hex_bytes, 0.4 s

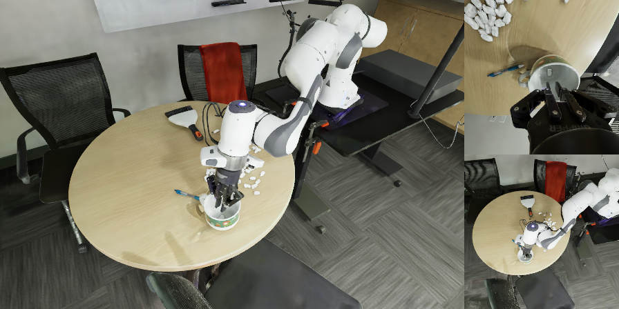R -30 691 479, -17 96 -21, 77 -1 -64, 19. Camera 776, 1 69 72, 100 -1 0

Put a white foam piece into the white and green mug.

A797E563180E8BE7D0950
